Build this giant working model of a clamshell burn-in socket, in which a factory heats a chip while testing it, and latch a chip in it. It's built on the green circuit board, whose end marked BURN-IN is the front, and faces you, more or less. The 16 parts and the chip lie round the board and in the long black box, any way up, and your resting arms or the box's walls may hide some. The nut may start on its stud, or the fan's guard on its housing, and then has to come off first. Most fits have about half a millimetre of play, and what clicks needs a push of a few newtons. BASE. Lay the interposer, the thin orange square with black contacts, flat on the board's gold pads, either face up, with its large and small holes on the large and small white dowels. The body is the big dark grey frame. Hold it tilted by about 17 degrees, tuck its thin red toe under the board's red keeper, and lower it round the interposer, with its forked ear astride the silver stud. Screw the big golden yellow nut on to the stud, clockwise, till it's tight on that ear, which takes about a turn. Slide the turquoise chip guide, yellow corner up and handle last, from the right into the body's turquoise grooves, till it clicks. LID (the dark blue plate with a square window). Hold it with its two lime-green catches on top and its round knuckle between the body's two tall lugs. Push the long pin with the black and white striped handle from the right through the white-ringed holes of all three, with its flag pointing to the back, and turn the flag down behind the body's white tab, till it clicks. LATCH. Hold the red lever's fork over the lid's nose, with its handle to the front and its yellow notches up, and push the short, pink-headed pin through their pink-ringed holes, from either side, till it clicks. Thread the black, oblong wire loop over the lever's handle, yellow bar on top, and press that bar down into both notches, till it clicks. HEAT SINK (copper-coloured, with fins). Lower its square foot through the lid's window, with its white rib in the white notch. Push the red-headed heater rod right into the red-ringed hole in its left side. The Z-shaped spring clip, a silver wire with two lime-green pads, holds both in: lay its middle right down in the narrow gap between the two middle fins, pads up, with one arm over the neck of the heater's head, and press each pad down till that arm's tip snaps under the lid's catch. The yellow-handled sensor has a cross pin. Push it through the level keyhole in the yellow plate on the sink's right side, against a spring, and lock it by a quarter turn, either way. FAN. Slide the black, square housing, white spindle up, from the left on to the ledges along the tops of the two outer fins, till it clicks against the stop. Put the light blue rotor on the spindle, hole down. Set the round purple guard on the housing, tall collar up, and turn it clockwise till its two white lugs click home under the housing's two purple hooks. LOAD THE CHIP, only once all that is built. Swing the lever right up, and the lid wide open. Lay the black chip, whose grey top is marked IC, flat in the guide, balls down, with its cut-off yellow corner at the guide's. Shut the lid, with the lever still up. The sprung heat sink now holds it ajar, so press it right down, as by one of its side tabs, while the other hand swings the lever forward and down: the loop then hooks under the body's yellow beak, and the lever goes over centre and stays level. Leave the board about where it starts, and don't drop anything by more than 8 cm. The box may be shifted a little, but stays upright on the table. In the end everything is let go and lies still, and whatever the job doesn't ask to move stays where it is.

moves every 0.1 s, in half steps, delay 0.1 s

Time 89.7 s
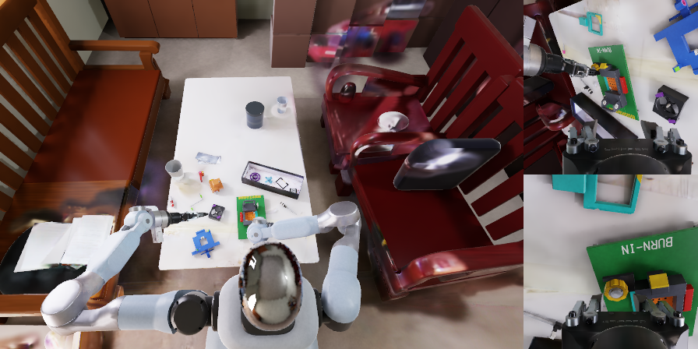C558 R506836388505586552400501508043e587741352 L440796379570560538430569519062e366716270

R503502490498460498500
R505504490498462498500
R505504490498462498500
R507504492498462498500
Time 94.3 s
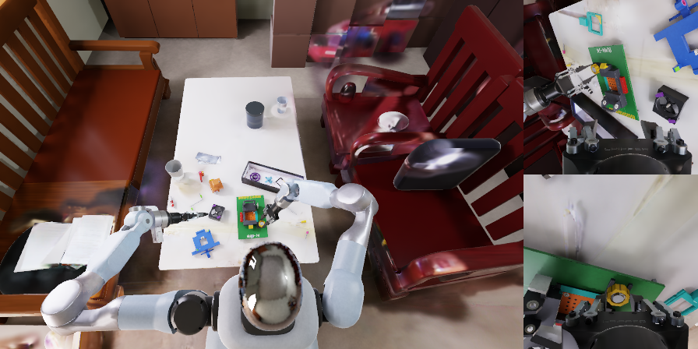C558 R506837386453586480541501409033e590712355 L440796379570560538430569519062e366716270

R498500504
R498500504
R498500504
R498500504
R498500504
R498500504
R498500502500518500490
R498498500500534500490
R496498498500538500490
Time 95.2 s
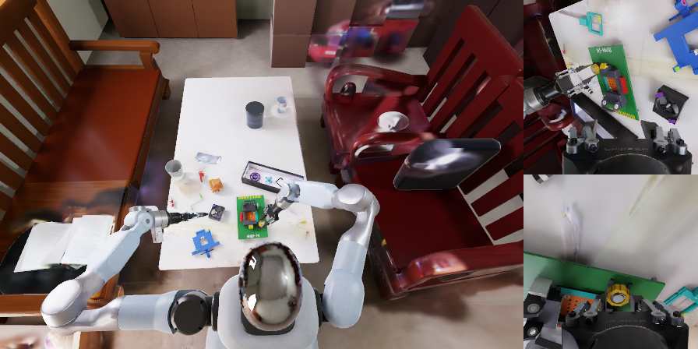C558 R506837386451586485530501405033e593712354 L440796379570560538430569519062e366716270

R496498498500538500490
R496498498500538500490
R496498498500538500490
R494498498500538502490
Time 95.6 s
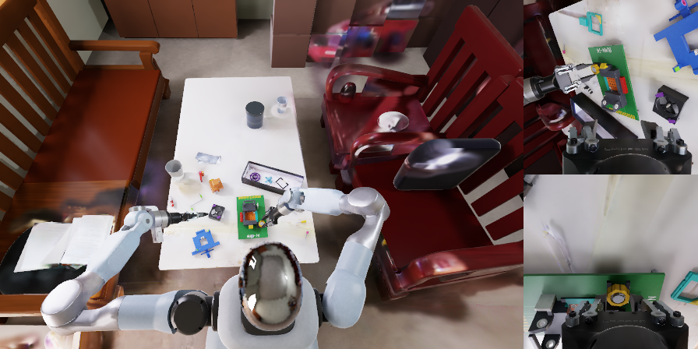C558 R506837386449586498505501400033e600712350 L440796379570560538430569519062e366716270

R494498498502538502490
R494498498502538500490
R492498497500538500490
R492498497500538502490e525536482
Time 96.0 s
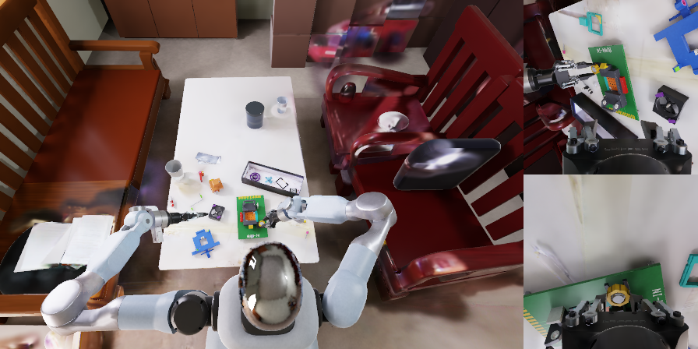C558 R506837386451586513475501403033e606715347 L440796379570560538430569519062e366716270

R492498497500536502490e523540484
R492498497500536502490
R492498497500538502490
R492498497500538502490
